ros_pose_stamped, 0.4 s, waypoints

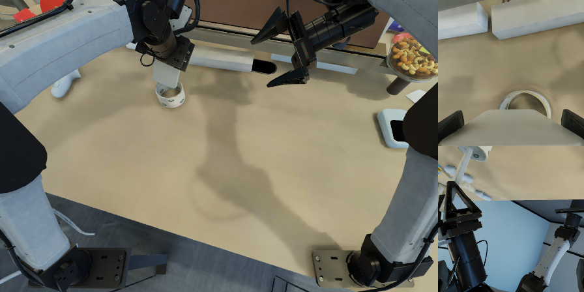R 394 -104 229, -11 87 -48, -88 -31 -36, 97. L 490 125 172, 60 11 -79, -25 -91 -32, 74. Camera 31 -13 562, 44 2 -90, 0 -100 -2
right_pose: {position: {x: 0.3940, y: -0.1037, z: 0.2291}, orientation: {x: -0.751, y: 0.422, z: 0.302, w: 0.409}}
right_gripper: {position: 0.0974}
left_pose: {position: {x: 0.4897, y: 0.1253, z: 0.1716}, orientation: {x: -0.931, y: 0.172, z: -0.302, w: 0.116}}
left_gripper: {position: 0.0742}

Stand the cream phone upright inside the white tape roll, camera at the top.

right_pose: {position: {x: 0.3941, y: -0.1035, z: 0.2290}, orientation: {x: -0.752, y: 0.421, z: 0.303, w: 0.408}}
right_gripper: {position: 0.0982}
left_pose: {position: {x: 0.4832, y: 0.1239, z: 0.1583}, orientation: {x: -0.940, y: 0.166, z: -0.289, w: 0.070}}
left_gripper: {position: 0.0335}
